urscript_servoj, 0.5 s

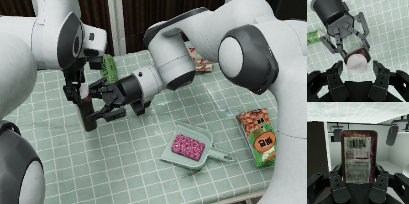R joints -6 43 21 -110 75 98 -14, 477 123 161, -32 95 0, -95 -32 0, 57. L joints -8 -7 -6 -134 -1 127 43, 473 130 252, 1 0 -100, -98 20 -1, 60. Camera -145 49 1019, 58 -10 -81, -18 -98 0
servoj([-0.1047, 0.7508, 0.3729, -1.9245, 1.3171, 1.7172, -0.2452]) # right
rq_move(83) # right
servoj([-0.1470, -0.1258, -0.1039, -2.3385, -0.0172, 2.2192, 0.7476]) # left
rq_move(75) # left

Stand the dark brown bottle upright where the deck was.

rq_move(202) # right
servoj([-0.1464, -0.1124, -0.1033, -2.3305, -0.0163, 2.2215, 0.7481]) # left
rq_move(195) # left
